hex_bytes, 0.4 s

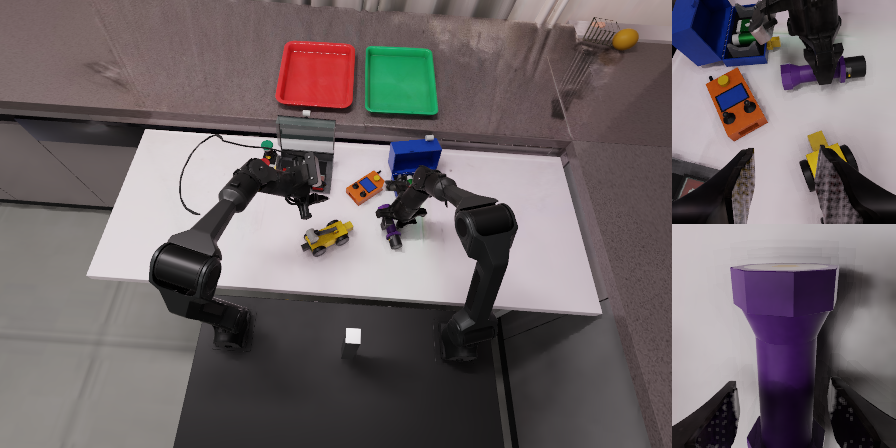R 189 966 493, -30 95 -9, 93 31 20, 51. L -17 778 489, 68 69 25, 17 19 -97, 35. Camera 995, 2 89 46, 100 -2 0

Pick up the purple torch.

8007FD7FC8008008007BA800800800800800800A2F
